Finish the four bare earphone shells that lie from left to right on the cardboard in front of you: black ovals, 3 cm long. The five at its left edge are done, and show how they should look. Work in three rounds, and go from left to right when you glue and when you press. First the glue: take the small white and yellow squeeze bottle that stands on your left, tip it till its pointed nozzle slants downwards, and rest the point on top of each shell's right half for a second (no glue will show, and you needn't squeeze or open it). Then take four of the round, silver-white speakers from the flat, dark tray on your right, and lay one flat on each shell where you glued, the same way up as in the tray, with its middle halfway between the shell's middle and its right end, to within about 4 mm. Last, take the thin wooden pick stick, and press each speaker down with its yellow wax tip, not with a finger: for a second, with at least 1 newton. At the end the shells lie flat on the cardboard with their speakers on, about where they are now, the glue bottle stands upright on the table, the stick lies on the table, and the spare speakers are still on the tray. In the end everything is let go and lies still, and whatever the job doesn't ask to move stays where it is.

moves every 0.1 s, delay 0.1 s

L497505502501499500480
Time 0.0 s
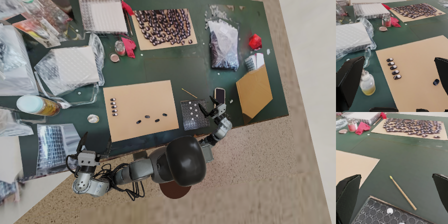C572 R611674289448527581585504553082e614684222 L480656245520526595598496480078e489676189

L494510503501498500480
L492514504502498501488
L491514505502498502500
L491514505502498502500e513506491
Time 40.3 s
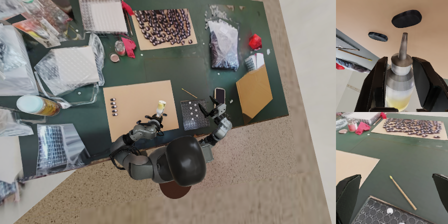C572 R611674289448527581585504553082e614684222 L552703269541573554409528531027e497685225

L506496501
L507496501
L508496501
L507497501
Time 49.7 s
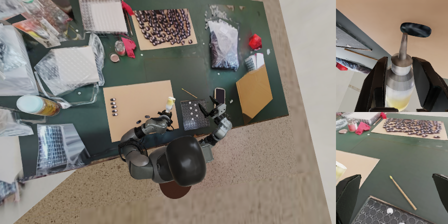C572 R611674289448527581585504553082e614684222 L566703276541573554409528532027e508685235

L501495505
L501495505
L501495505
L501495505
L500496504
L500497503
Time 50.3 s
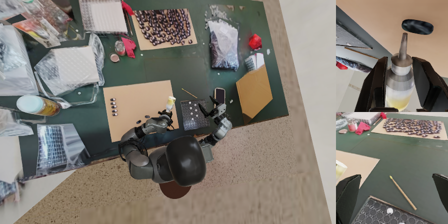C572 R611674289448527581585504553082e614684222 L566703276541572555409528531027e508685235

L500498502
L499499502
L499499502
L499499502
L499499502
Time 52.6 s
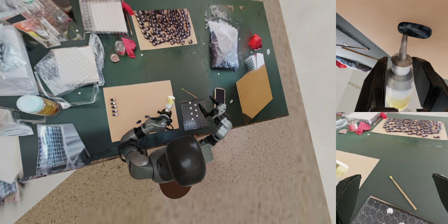C572 R611674289448527581585504553082e614684222 L566705278542571556409528531027e508686234

L500503498
L500502497
L500502497
L500502497
L500502497
L500502497
L500502497
L500502498
L500502499
L500502499
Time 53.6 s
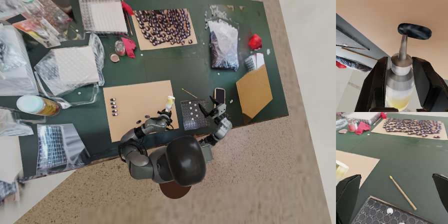C572 R611674289448527581585504553082e614684222 L566705277542571556409529531027e508686234

L500502499
L500502499
L500502499
L500502499
L500502499
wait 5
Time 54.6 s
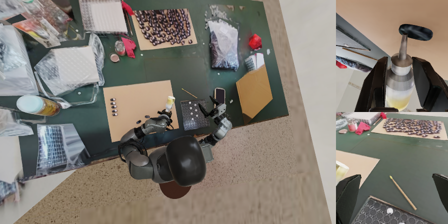C572 R611674289448527581585504553082e614684222 L566705277542571556409529531027e508686234

hold
hold
hold
hold
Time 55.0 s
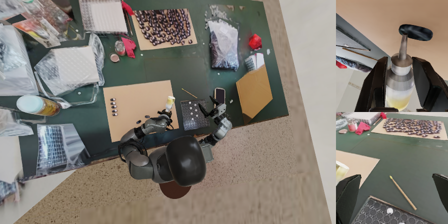C572 R611674289448527581585504553082e614684222 L566705277542571556409529531027e508686234

hold
hold
hold
hold
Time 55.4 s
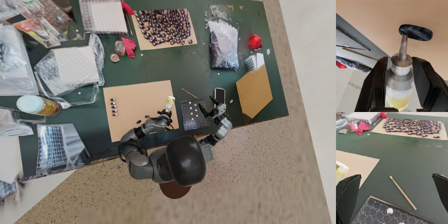C572 R611674289448527581585504553082e614684222 L566705277542571556409529531027e508686234

hold
L497486500498497493490
L493473500495494486490
L489467500494491480490
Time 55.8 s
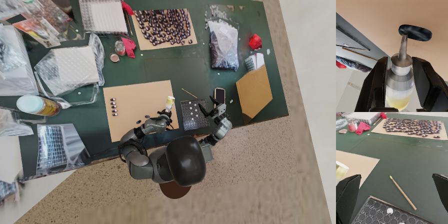C572 R611674289448527581585504553082e614684222 L564704276543572554410533527027e507686233

L489465503495490476490
L488474504496490477490
L488477505497490478490
L492481505499493483490
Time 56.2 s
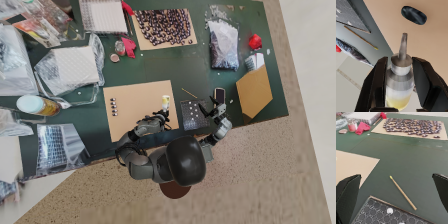C572 R611674289448527581585504553082e614684222 L560698276552566554418555513027e503687228

L491481505499493483490
L490482504498493482490
L490484504499493484490
L490483505499493483490
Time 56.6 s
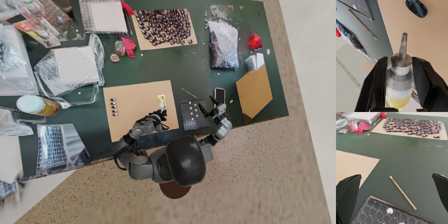C572 R611674289448527581585504553082e614684222 L556696276558560555427569503027e500688222

L489482505499492482490
L490484504499493484490
L489482504499493484490
L488483504498493483490
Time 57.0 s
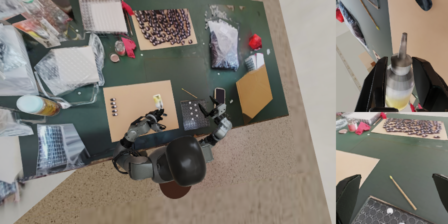C572 R611674289448527581585504553082e614684222 L552694277563551558441581492027e499688216

L489484504499493485490
L489483504499493484490
L487483505498492482490
L489485504498493484490
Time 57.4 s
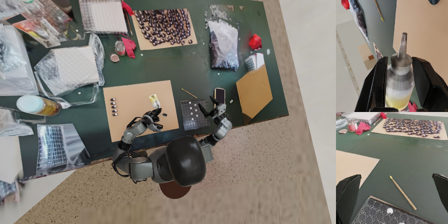C572 R611674289448527581585504553082e614684222 L548691277566544561455588485027e498688212

L487485505498493484490
L485485504498492483490
L487487504498493485490
L487486504498492485490
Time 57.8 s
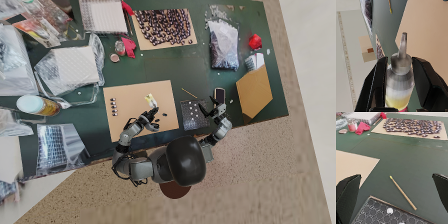C572 R611674289448527581585504553082e614684222 L544689277568536564472593477027e498688208

L486485504498492483490
L487486503498493485490
L486485504498493484490
L485485503498492483490
